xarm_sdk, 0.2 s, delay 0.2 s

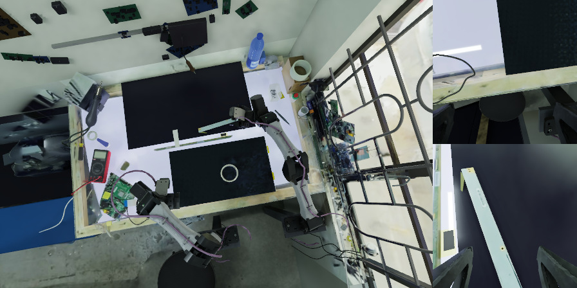R 579 46 66, 25 76 -60, 97 -24 9, 58. L 221 416 164, -1 -5 -100, -13 -99 5, 90. Camera 229 193 1252, 19 -4 -98, -17 -99 0
right.set_servo_cartesian([578.8, 46.3, 66.5, 171.3, -53.0, 82.8])
right.set_gripper_position(554)
left.set_servo_cartesian([221.2, 415.7, 163.9, 176.9, 0.0, -7.2])
left.set_gripper_position(850)

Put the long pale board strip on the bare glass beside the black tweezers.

right.set_servo_cartesian([575.3, 74.4, 34.0, 172.2, -54.0, 85.7])
right.set_gripper_position(545)
